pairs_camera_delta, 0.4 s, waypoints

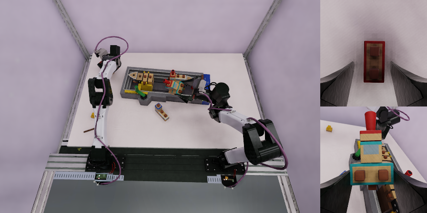R 93 -89 846, -94 -32 9, 33 -94 9, 63. L -348 -244 1178, -59 -8 80, 61 -69 38, 61. Camera 935, -2 -48 -88

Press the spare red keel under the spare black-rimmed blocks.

R: position x=+0 y=-1 z=+1 rotation rx=-0.2 ry=+0.0 rz=+0.3 grip=-41 | L: position x=-6 y=-9 z=+5 rotation rx=+0.3 ry=+0.6 rz=+1.1 grip=+1
